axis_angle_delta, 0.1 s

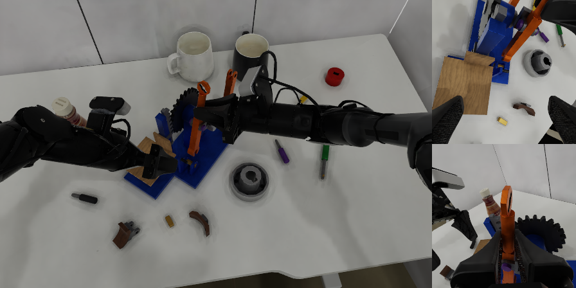R 403 8 167, 34 92 -18, 87 -38 -31, 14. L 323 110 135, 20 -58 -79, -47 -76 44, 100. Camera 24 15 687, 50 -4 -86, -8 -100 0

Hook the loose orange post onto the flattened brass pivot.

right position: -0.3 0.1 0.1; rotation: 0.96 0.01 0.26 1.6; gripper: 0.0
left rotation: -0.09 -0.86 -0.50 0.1
